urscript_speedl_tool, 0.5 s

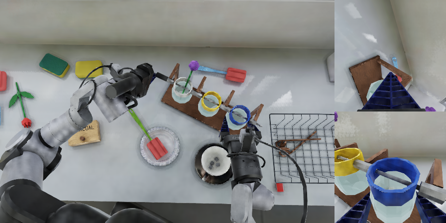R 251 890 226, -3 25 97, 100 -1 3, 76. L -44 849 379, 39 71 59, 33 -71 63, 0. Camera 1002, 0 96 27, 100 0 0

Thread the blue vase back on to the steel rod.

speedl(in_tool([0.000, 0.000, 0.000, 0.00, 0.00, 0.00]), a=5) # right
rq_move(168) # right
speedl(in_tool([0.001, -0.003, 0.000, 0.01, 0.00, 0.00]), a=5) # left
rq_move(255) # left
